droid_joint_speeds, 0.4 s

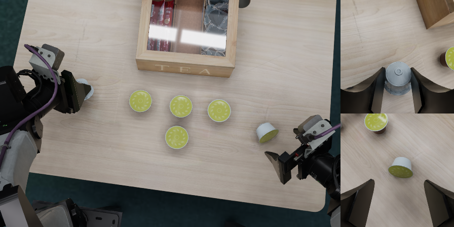R joints -27 66 28 -28 -57 -58, 240 -211 84, 59 64 -49, 72 -70 -5, 80. L joints 27 81 30 5 44 16, 314 266 64, 76 -39 -52, -27 -92 29, 40. Camera 98 21 950, 20 3 -98, 14 -99 0

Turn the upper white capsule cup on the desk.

[-0.17, 0.30, -0.05, 0.11, -0.28, -0.29, 0.08, -0.12, 0.34, 0.70, -0.90, -0.40, -0.03, 0.89]
